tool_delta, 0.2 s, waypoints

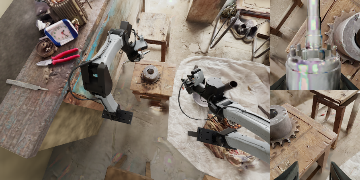R 230 672 273, -45 47 76, 87 2 50, 41. L -62 650 434, 35 93 12, 38 -2 -93, 54. Camera 797, -11 95 30, 99 11 0

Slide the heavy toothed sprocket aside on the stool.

R509472520505511498499 L500500500500500500459
